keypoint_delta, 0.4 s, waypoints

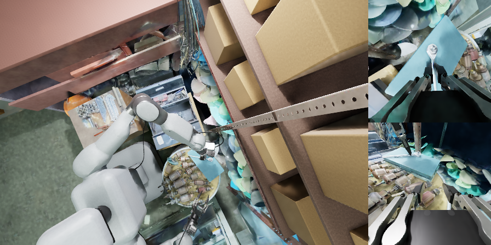R 138 1131 -391, 48 54 69, 86 -14 -49, 49. L 145 1162 -159, 23 88 -42, -19 -38 -90, 8. Camera 1230, 0 100 8, 100 0 0

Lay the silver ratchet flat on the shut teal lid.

R500500500496501502504500498 L500503502497496491502505514
